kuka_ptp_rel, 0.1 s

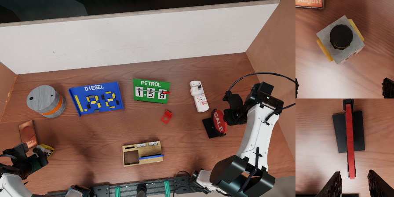R joints -38 90 84 -77 -6 -41, 245 -422 194, 16 1 -99, 5 -100 0, 30. L joints 61 72 48 -46 19 33, 169 465 118, 43 14 -89, 42 -91 6, 86. Camera 49 -50 878, 45 -3 -89, -10 -99 -2

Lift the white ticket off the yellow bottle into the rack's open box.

R: GRIP(30.0)
L: PTP_REL {A1 -2.95, A2 -2.51, A3 -2.37, A4 2.03, A5 -3.51, A6 -5.74}
L: GRIP(86.5)
